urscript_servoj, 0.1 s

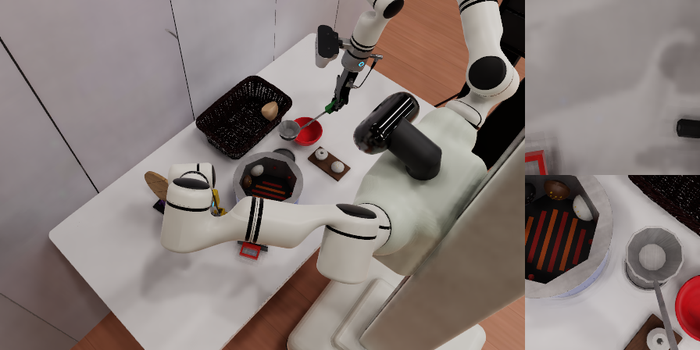R joints 80 46 44 111 -72 76 29, 290 -159 301, 13 11 -99, 64 -77 0, 18. L joints -68 -58 -2 -86 78 -34 211, 369 261 118, 14 -9 -99, 95 28 11, 56. Camera -96 540 1202, 36 -39 -85, -74 -68 0
servoj([1.3972, 0.7976, 0.7663, 1.9323, -1.2644, 1.3336, 0.5121]) # right
rq_move(181) # right
servoj([-1.1947, -1.0138, -0.0281, -1.4996, 1.3566, -0.5988, 3.6887]) # left
rq_move(23) # left

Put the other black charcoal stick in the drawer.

rq_move(255) # right
servoj([-1.2306, -1.0933, -0.0627, -1.3098, 1.3022, -0.7456, 3.8479]) # left
rq_move(17) # left
